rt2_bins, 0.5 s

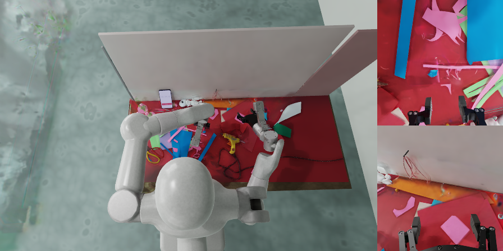R 458 -316 198, 78 23 -58, 27 -96 -2, 71. L 418 -78 103, 4 -2 -100, 30 95 0, 39. Camera 35 -7 1337, 30 0 -95, -3 -100 -1

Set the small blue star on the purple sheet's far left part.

0 128 128 128 128 128 128 0 127 120 120 125 120 107 117
